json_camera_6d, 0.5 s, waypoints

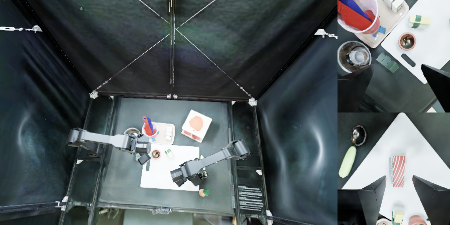R 111 364 1116, 1 40 92, -78 58 -24, 48. L -161 218 1082, 19 29 94, 61 71 -34, 86. Camera 1243, -1 -40 -92
{"right": {"position": [0.111, 0.364, 1.116], "rotation": [0.628, 0.711, -0.316, -0.778, 0.582, -0.238], "gripper": 0.048}, "left": {"position": [-0.161, 0.218, 1.082], "rotation": [0.769, -0.638, 0.039, 0.610, 0.714, -0.344], "gripper": 0.086}}

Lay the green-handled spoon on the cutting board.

{"right": {"position": [0.111, 0.364, 1.116], "rotation": [0.629, 0.711, -0.314, -0.777, 0.581, -0.240], "gripper": 0.048}, "left": {"position": [-0.196, 0.204, 1.063], "rotation": [0.818, -0.569, -0.084, 0.512, 0.787, -0.345], "gripper": 0.086}}
